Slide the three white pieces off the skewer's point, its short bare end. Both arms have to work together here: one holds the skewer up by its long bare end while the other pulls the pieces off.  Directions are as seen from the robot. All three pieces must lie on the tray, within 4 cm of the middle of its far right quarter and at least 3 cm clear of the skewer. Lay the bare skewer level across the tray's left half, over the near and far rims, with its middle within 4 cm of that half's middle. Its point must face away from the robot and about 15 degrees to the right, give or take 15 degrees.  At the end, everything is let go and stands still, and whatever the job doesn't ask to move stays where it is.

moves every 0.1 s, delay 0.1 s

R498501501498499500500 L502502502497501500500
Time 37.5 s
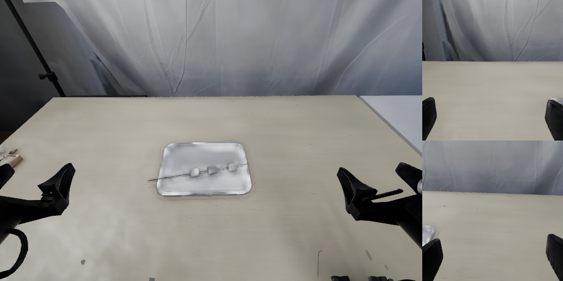C545 R570567301497519598600494504098 L422567301496513599600504503098

R496501503495498500500 L505505503494503501500
R489503507488494500500 L510510507487506504493
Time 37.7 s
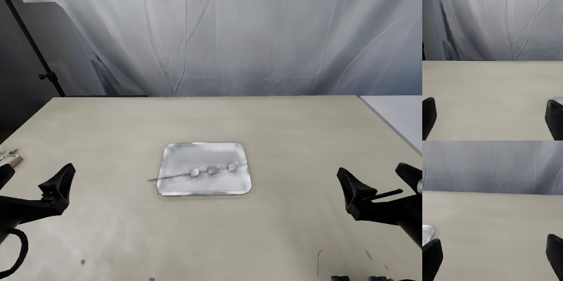C545 R570568301497520598600494504098 L422568301496514599600504503098

R482503511483491499500 L515512509482509506493
R472504518477486497490 L519515512477513510489
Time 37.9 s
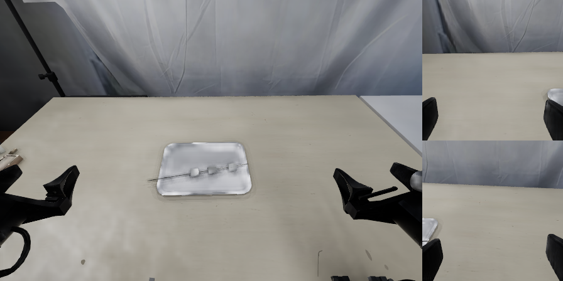C545 R568569302494527596600494508098 L424570302499522598600506500093

R466507522473483495490 L522517513475515513492
R458510527472480492488 L523519514474517515489
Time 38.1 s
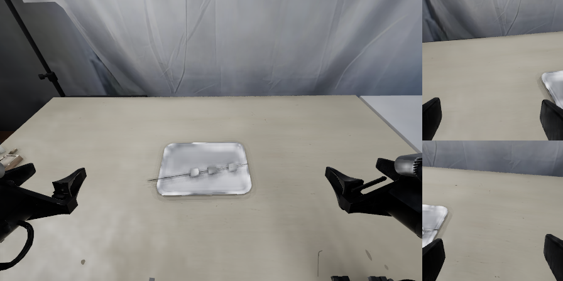C545 R564570305487540591598494516092 L427573304504535594599510492086

R454511530473478491493 L523520515474518516492
R447513534475475490489 L523521515475520517489
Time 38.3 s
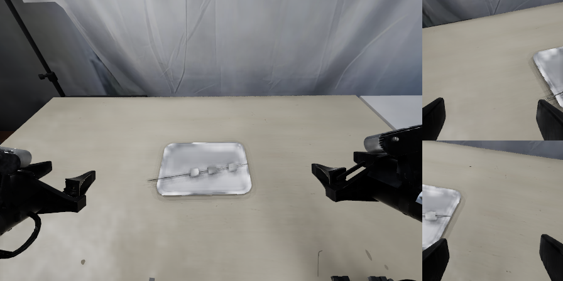C545 R557572309480555581596494528084 L430576306509549586597517481079

R443514536477473490492 L524521515476522516492
R438515538481470491487 L526521515477524514489
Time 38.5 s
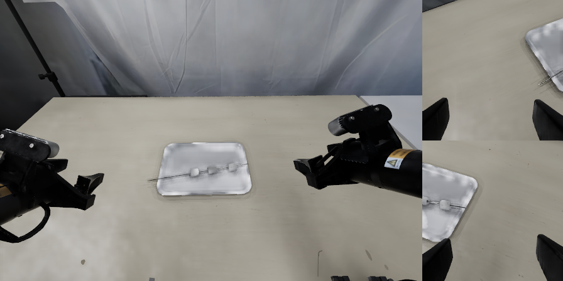C545 R551573313475565572592494538079 L433579308511560580593522471074

R437516539484469492491 L525522515478525513492
R436516539488468495487 L525523515479526512488
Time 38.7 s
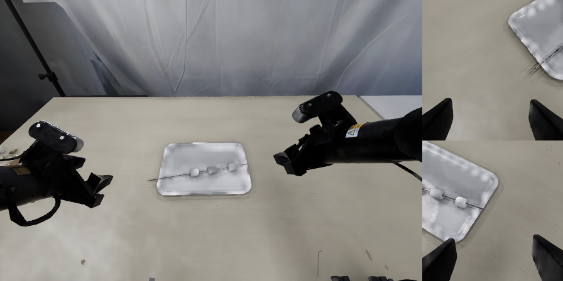C545 R539577321467576555582495557069 L437584311516573566584525452066

R435515539491467498491 L526523515480527511492
R440513535495469501489 L527523515481529509488
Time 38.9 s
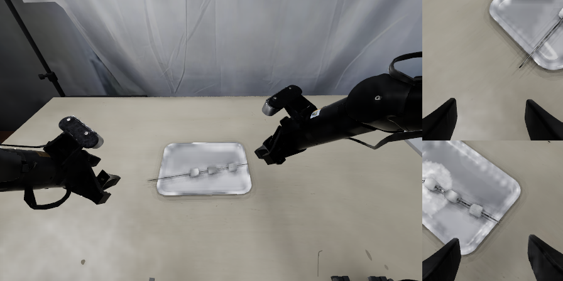C545 R529580328461581543571497570061 L441587314519582554575524438058

R446511531497471503493 L528523514481531507492
R460508521499478503494 L528524513483532504488
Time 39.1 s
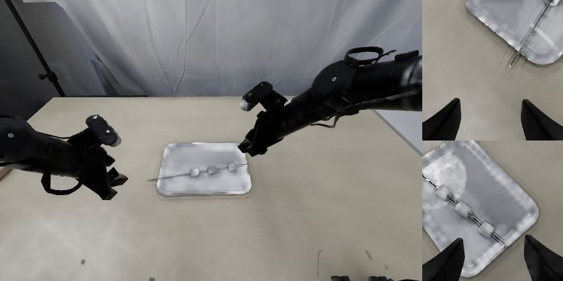C545 R519583334454582533558499581055 L445592316522589541563519425051

R471505514499483503500 L529523513484533502491
R483502506500490502500 L526521511487530499490
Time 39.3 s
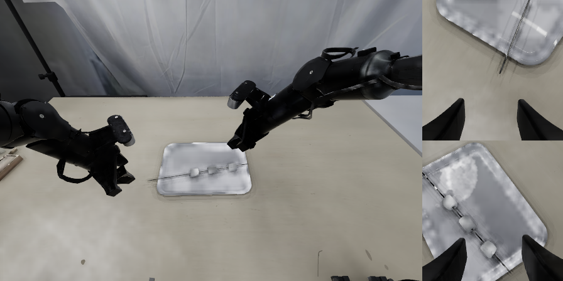C545 R513584338449582528548500588051 L449596319525593528549513414043

R491500501499494502500 L523518509489526497494
R495499498499497501500 L517513505492519497500
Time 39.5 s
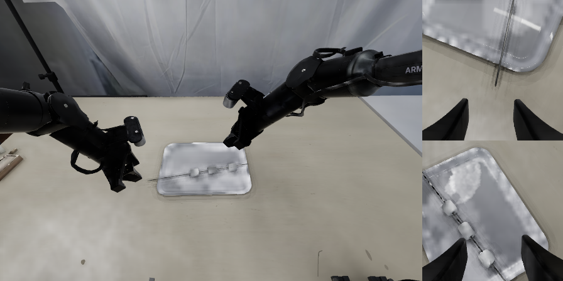C545 R511585339447581526544500590051 L452599322529594518534507406037

R496499498 L512508503494513497500
R497499499 L508504501496507498500
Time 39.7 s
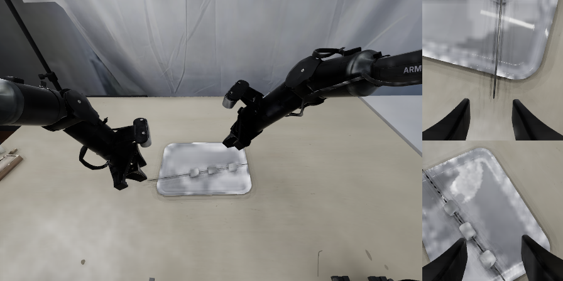C545 R511585339447581525543501590051 L454601322531594512525504403036

R497499499 L505502499497504498500
R497500499 L504501498498502498500
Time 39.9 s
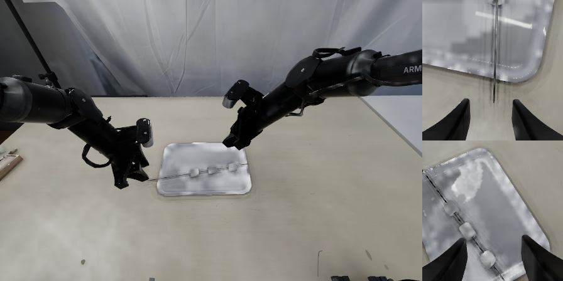C545 R511585339447581525543501590051 L456602323533594509520502402036

R497499499 L503500498
R497499499 L503500499
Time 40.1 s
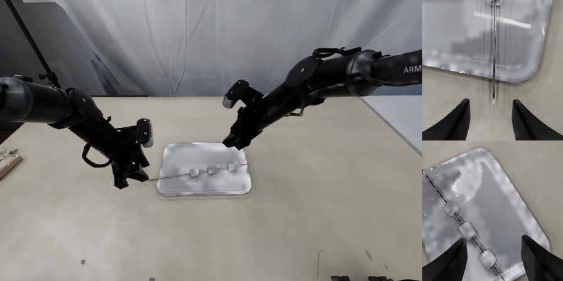C545 R511585339447581525543501590051 L456602323533594508519502402036

R497499499 L503500499
R497500499 L503500499
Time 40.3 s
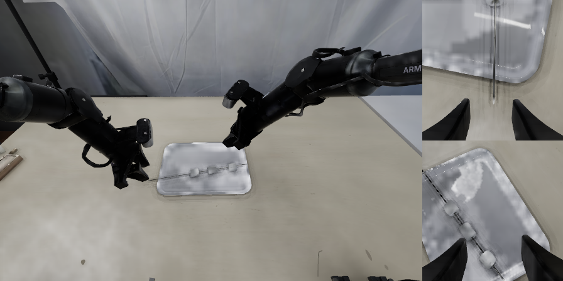C545 R510585339447581525543501590051 L456602323533594508519502402036

R497500499 L503501498
R498500499 L503501498
R498499499 L503501498
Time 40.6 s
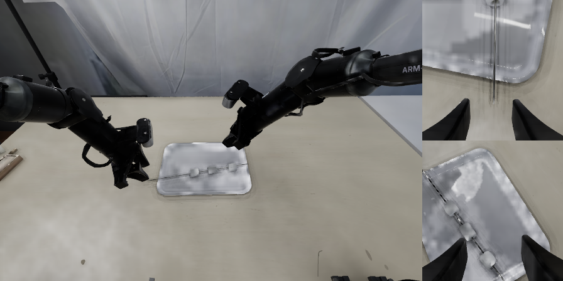C545 R510585339447581525543501590051 L456602323533594508519502402036

R498499499 L503501498
R498499499 L503501498
R498499499 L502500499
R498499499
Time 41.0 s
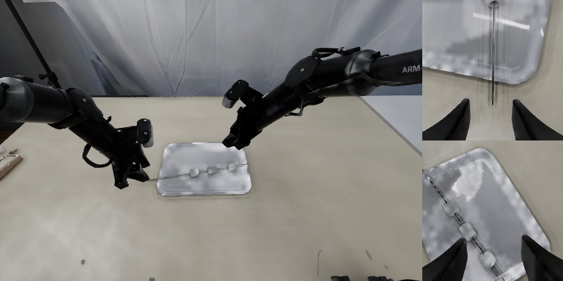C545 R510585339447581525543501590051 L456602323534594507519501402036

hold
hold
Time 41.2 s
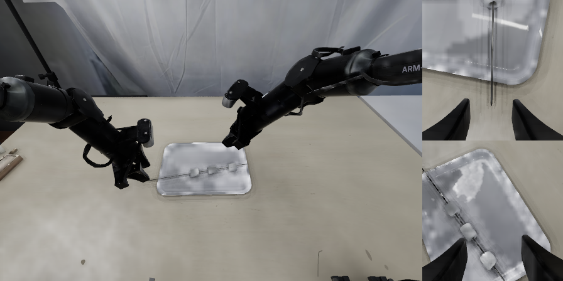C545 R510584339446581524543501590051 L456602323534594507519500402036

hold
hold
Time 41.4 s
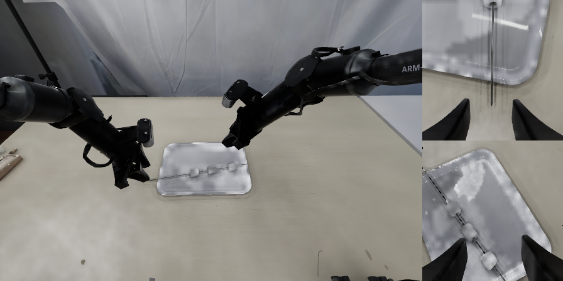C545 R510584339446581524542501591051 L456602323534594507519500402036

hold
L501507500500499500494
L501514500500499500494
L501519500500499501492
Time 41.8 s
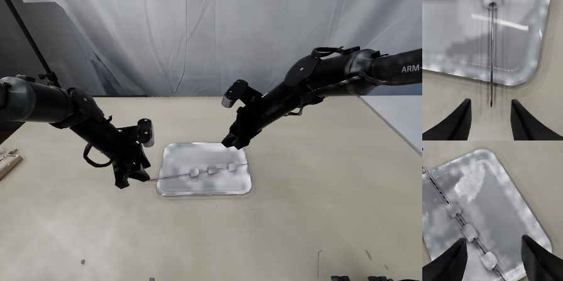C545 R510584339446581524543502590051 L457603323535594506519499402032

L500522500500500501495
L500521500501500501495
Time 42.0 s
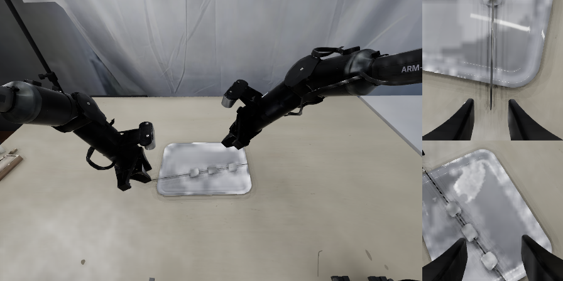C545 R510584339446581524543502590051 L457606323535594506520499402027

L501520499
L502518499
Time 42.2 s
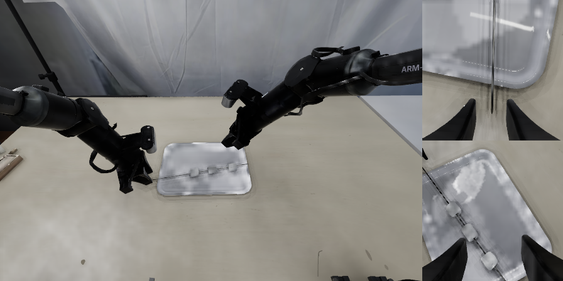C545 R510584339446581524543502590051 L457609323535594506520499402024

L502516499
L501511498500500501491
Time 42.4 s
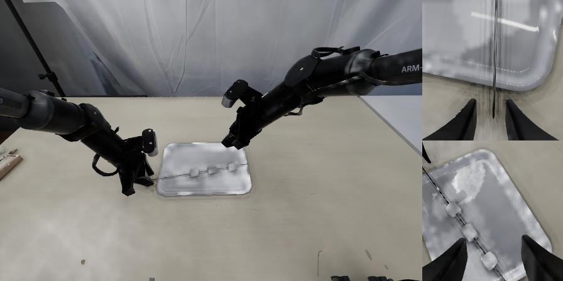C545 R510584339446581524543502590051 L457611323534594507520500402024

L500507498500500501491
L500504497500500501480
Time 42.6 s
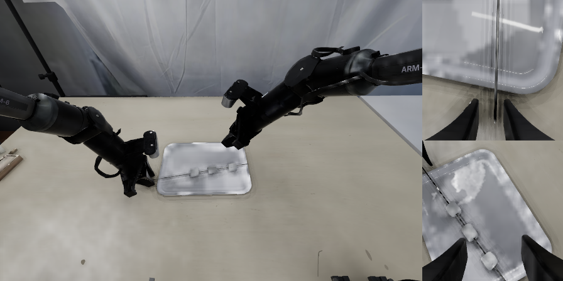C545 R510584339446581524543502590051 L457613324534594507520500402018

L500503497500500501484
L500503497
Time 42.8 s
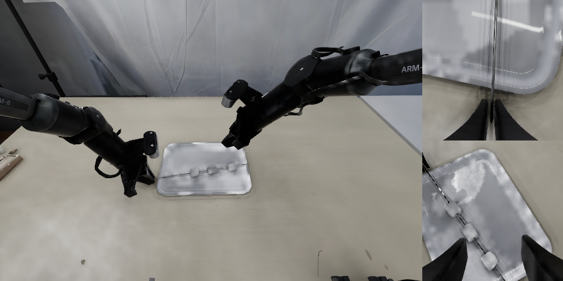C545 R510584339446581524543502590051 L457613324534594507520500402003

L500503497
L500503497
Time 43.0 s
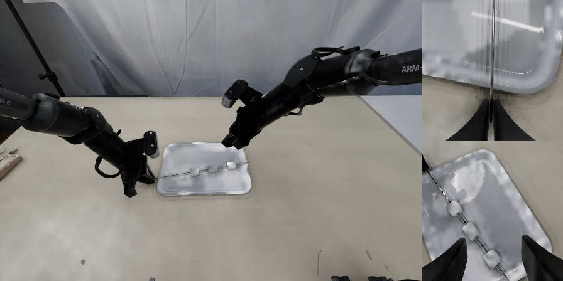C545 R510584339446581524543502590051 L457613324534594507520500402001

L500503497
R496503499500497500500 L500495497
R492505499500493500500 L499487497
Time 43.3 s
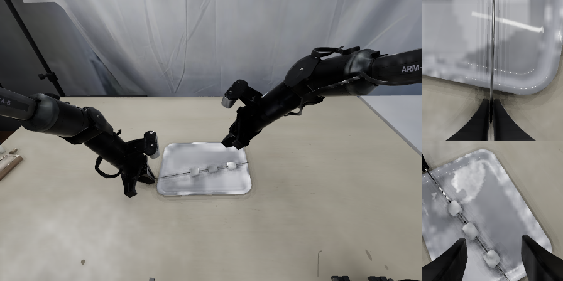C545 R510585339446581524542501591051 L457613324534594507520500402001

R485509498501487500500 L486479501500502500499
R479511497501482501500 L474472506500504500499
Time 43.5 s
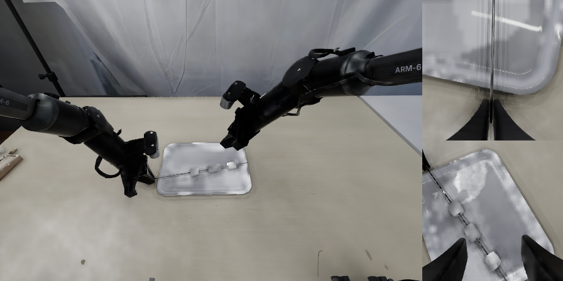C545 R508586339445581522538501592051 L457612323534594506520499402001

R473514495501477501494 L458476514501505500499
R469516494501473501494 L447482519502507500499
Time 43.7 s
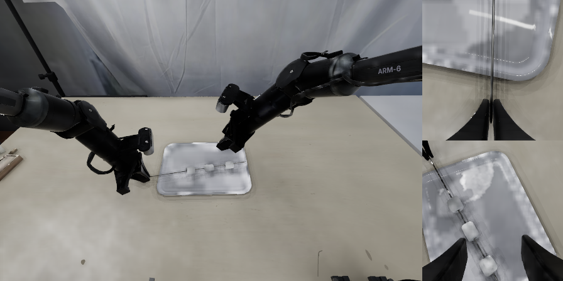C545 R505588339443580516529501596049 L453609323534594504519498402001

R470515494501474500495 L445488518502508500499
R473514494500476500500 L447492516501508500499
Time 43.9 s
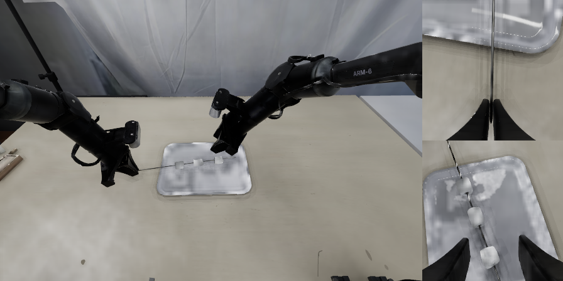C545 R500591338441580508514501599045 L444606327534594505516499401001

R480510495500482500500 L459495511500507500499
R486508496500486500500 L469496508500506500499
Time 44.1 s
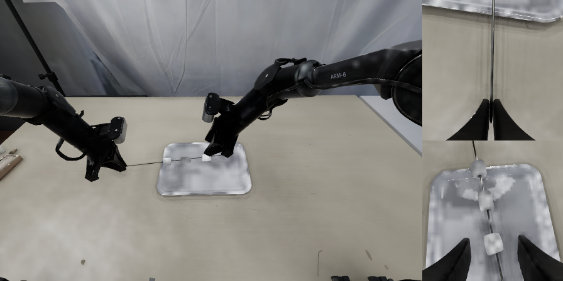C545 R495593337440580500502501600044 L436605330535594505513500401001

R494505497500492500500 L482497504500504500499
R499503498500496500500 L491497502
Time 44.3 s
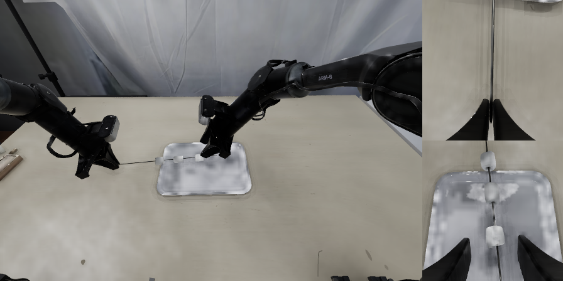C545 R493594337439579497496501600044 L432605331535594504511500401001

R501501498 L496497501
L497497501
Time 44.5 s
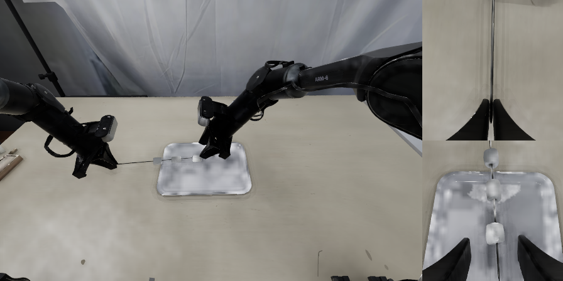C545 R492594336439579495493501600044 L431605331535594503510500400001

L497497501
L497497500
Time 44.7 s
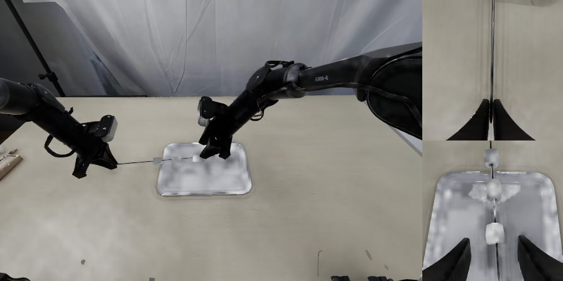C545 R492594336439579495492501600044 L431605331535594503509500400001

L498497500
L498498500
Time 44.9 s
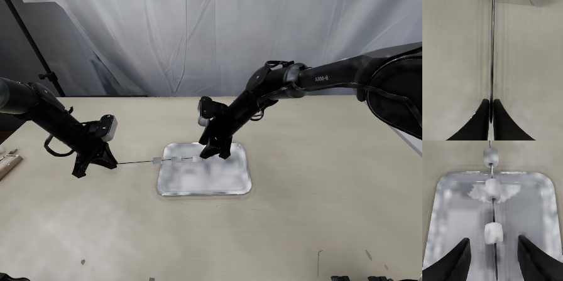C545 R492594336439579495492501600044 L431605331535594503509500400001

L498498501
L498498501
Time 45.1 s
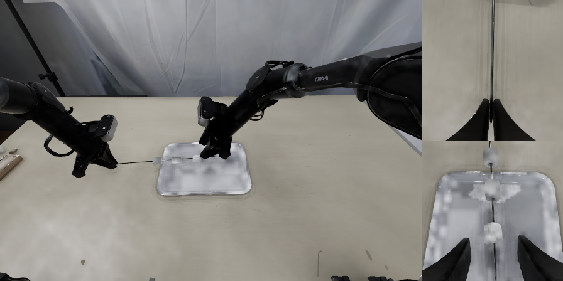C545 R492594336439579495492501600044 L430605331535594503508500400001

L499498500
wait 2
R497508500
R494516501500499499500
R490522501
R486524502
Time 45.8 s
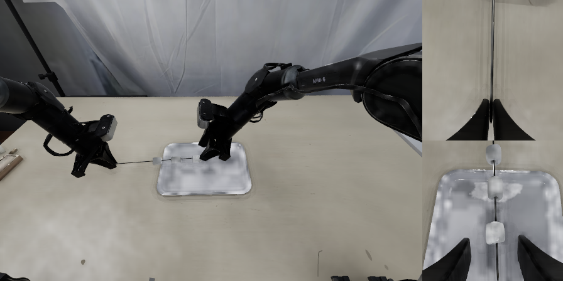C545 R492596336440580493491501600044 L430605331535594503508500400001

R485520504502501501494
R485516505502502501494
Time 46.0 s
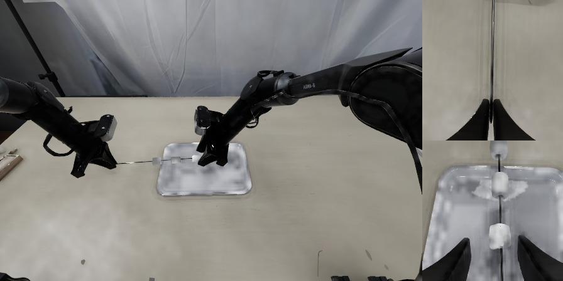C545 R491600334441580491489503599044 L430605331535594502508499400001

R490510506502502501472
R494505505502502500475
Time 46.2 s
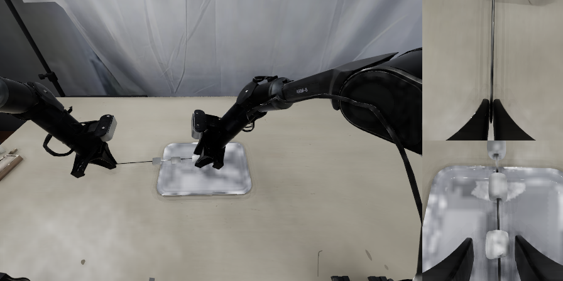C545 R488603335440580492490502599033 L430605331535594502508499400001

R496501505502502501486
R497500505502501501492
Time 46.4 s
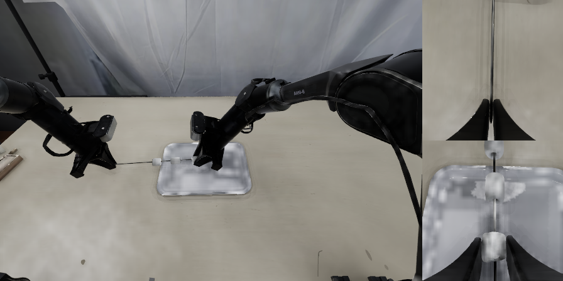C545 R488604335440580492490502599022 L430605331535594502507499400001

R498500505502501500492
R498501505501502500492
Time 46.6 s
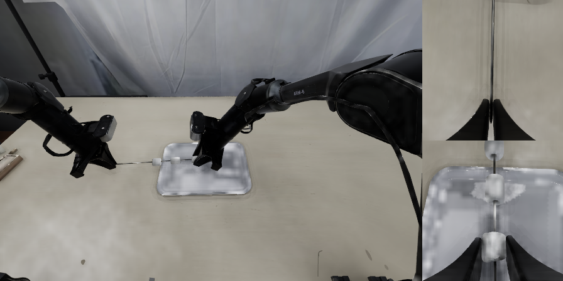C545 R487604335440580492490502599022 L430605331535594502507499400001

R506500506
R514498506
R526498507
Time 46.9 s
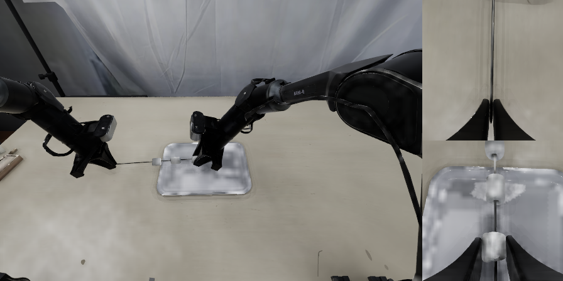C545 R488604335440580492490502599022 L430605331535594502507499400001

R535496507
R539495507
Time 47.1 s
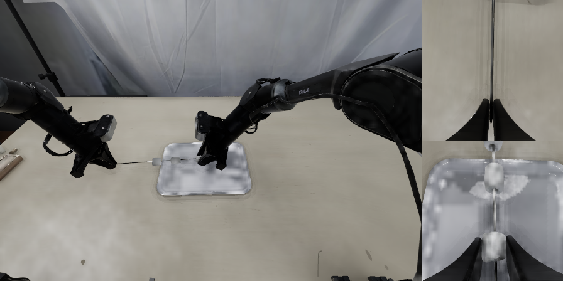C545 R492604336440580493491502600022 L430605331535594502508499400001

R540495506
R538495509501502500490
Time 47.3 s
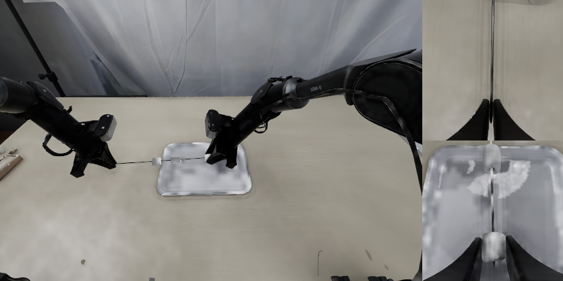C545 R498604337440580493492502600022 L430604331535594502508500400001

R537496511501503500490
R522497522501511500490
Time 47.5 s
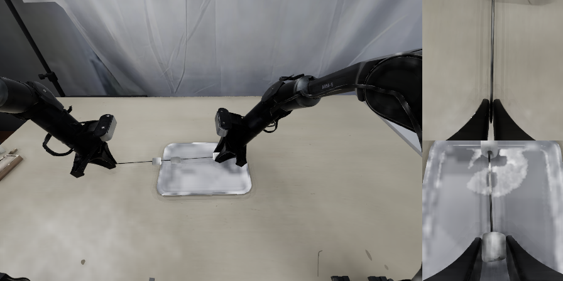C545 R504603338440580494493502600022 L430604331535594502508500400001

R507498532501518500490
R493500533501521500490
